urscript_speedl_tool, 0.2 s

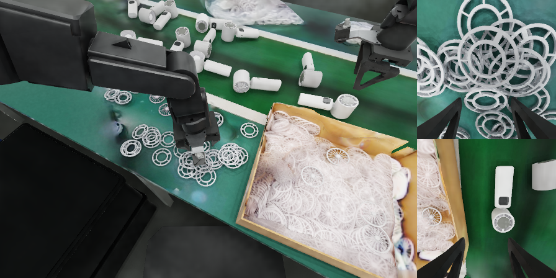R 361 308 348, 1 100 0, 39 0 92, 54. L -22 447 242, 11 99 -5, -98 10 -15, 61. Base. Camera 467, 0 86 50, 100 0 0

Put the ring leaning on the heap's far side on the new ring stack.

speedl(in_tool([0.000, 0.000, 0.000, 0.00, 0.00, 0.00]), a=5) # right
rq_move(115) # right
speedl(in_tool([0.011, -0.009, 0.001, 0.03, 0.06, 0.00]), a=5) # left
rq_move(143) # left
set_base([0.000, 0.000, 0.00])
